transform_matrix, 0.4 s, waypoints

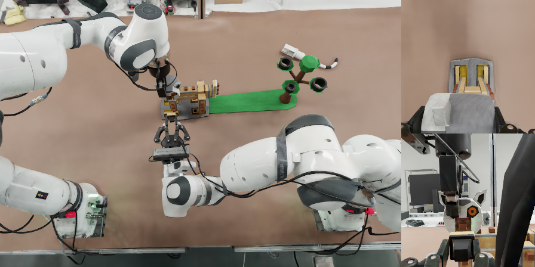R 275 132 194, 100 7 4, 7 -100 -1, 30. L 404 160 223, 0 1 -100, 100 7 0, 76. Camera -94 18 1032, 35 1 -94, -1 -100 -1
right matrix: -0.041 0.067 0.997 0.275 -0.009 -0.998 0.067 0.132 0.999 -0.006 0.041 0.194; gripper: 0.030
left matrix: -0.074 0.997 0.000 0.404 0.997 0.075 0.008 0.160 0.008 0.000 -1.000 0.223; gripper: 0.076

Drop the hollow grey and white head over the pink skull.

right matrix: -0.041 0.066 0.997 0.275 -0.008 -0.998 0.066 0.132 0.999 -0.006 0.041 0.194; gripper: 0.000
left matrix: -0.075 0.997 0.008 0.403 0.997 0.075 0.005 0.161 0.004 0.008 -1.000 0.222; gripper: 0.086
